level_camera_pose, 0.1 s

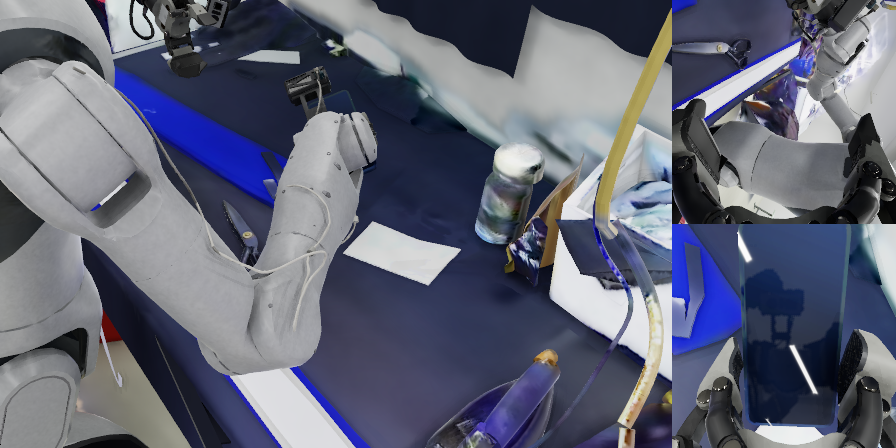R 20 722 1108, 5 50 87, 92 -36 16, 82. L -216 607 1197, 60 42 -68, 37 -90 -23, 106. Camera 865, 1 63 77, 100 -1 0
R505680527505550587592464516082 L446652549560542432537410477106

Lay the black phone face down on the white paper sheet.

R503678524501540592587454519041 L452652546559538429537409481105
